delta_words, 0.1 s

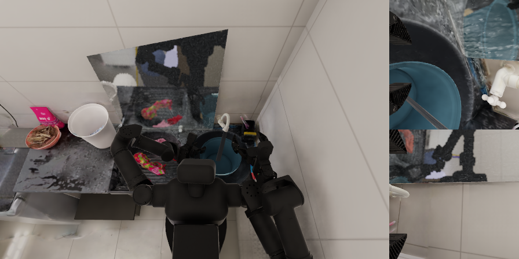R 234 805 439, -13 27 95, 99 0 14, 105. L 33 1228 568, 47 69 55, 83 -13 -55, 57. Camera 1275, 0 87 50, 100 0 0

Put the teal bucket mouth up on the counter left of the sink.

L right 12 down 21 away 8 ccw 2 tipleft 1 close 1
